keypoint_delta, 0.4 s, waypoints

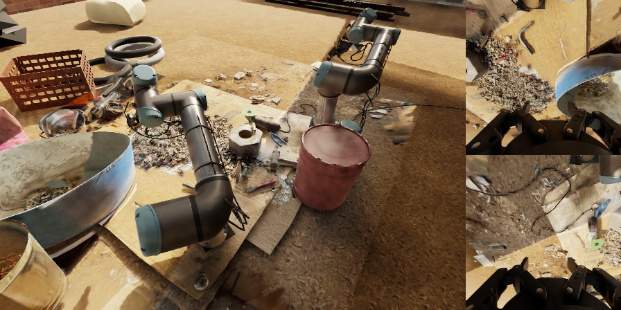R 614 611 1533, -25 88 40, -83 1 -56, 88. L -367 631 865, -28 89 35, -82 -3 -58, 87. Camera 1042, 0 68 73, 100 0 0

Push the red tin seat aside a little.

L519508548512505521532503487
